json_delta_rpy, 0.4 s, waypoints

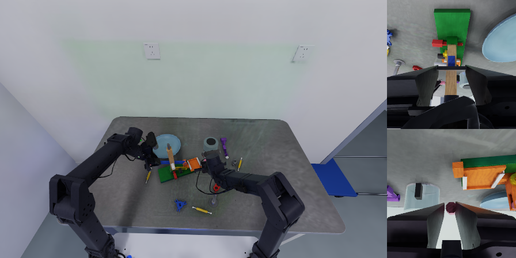R 414 -102 87, 74 22 -63, -27 96 2, 13. L 373 155 161, 19 -51 -84, 93 36 -1, 40. Camera -75 -39 849, 70 1 -71, 2 -100 0

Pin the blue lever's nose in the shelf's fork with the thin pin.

{"right": {"position": {"x": -53.3, "y": 73.1, "z": -3.4}, "rotation": {"roll": 0.5, "pitch": -2.1, "yaw": 4.6}, "grip": 0.00}, "left": {"position": {"x": 0.1, "y": -0.2, "z": -0.1}, "rotation": {"roll": -0.1, "pitch": 0.0, "yaw": 0.0}, "grip": 0.00}}
